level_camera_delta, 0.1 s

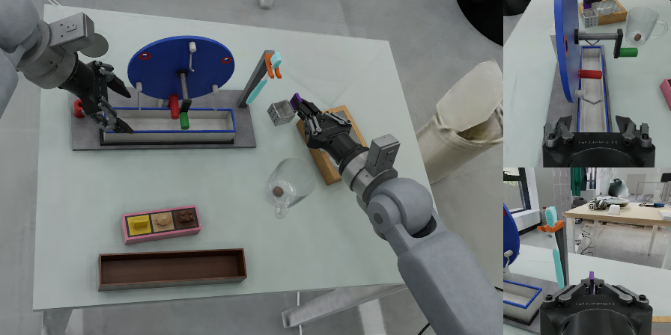R 341 770 549, -42 35 84, 89 -1 45, 7. L 33 808 486, 63 76 12, 18 1 -98, 72. Camera 880, 28 86 44, 95 -31 0

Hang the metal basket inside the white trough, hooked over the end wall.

R454486461501513501493 L500500500500500500501
